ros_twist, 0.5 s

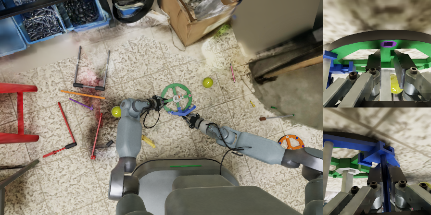R 300 -12 39, 38 61 -69, -85 52 -1, 8. L 382 69 11, 17 -69 -71, 97 24 0, 16. Camera 293 200 1105, 5 -9 -100, -1 -100 9

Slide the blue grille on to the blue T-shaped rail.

right_twist: {linear: {x: 0.020, y: 0.004, z: 0.002}, angular: {x: 0.00, y: 0.02, z: 0.00}}
right_gripper: {position: 0.000}
left_twist: {linear: {x: 0.000, y: 0.000, z: 0.000}, angular: {x: 0.00, y: 0.00, z: 0.00}}
left_gripper: {position: 0.000}
